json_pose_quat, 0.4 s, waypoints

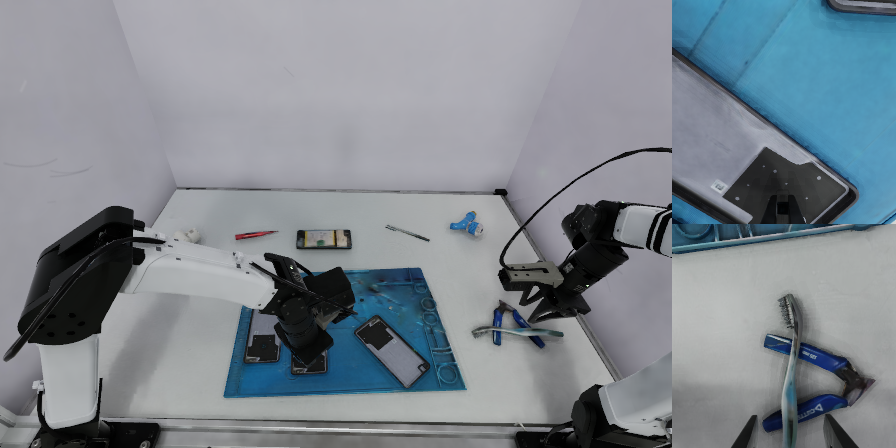R 230 -384 95, -1 34 -94, 100 -1 -1, 39. L 168 56 24, 11 -11 -99, -73 -69 -1, 7. Camera -168 5 656, 76 1 -65, 2 -100 1
{"right": {"position": [0.230, -0.384, 0.095], "rotation": [0.128, -0.702, -0.691, -0.119], "gripper": 0.039}, "left": {"position": [0.168, 0.056, 0.024], "rotation": [0.027, 0.916, -0.395, 0.071], "gripper": 0.007}}

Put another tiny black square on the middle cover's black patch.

{"right": {"rotation": [0.127, -0.702, -0.691, -0.119], "gripper": 0.040}, "left": {"position": [0.169, 0.056, 0.020], "rotation": [0.030, 0.916, -0.394, 0.072], "gripper": 0.019}}
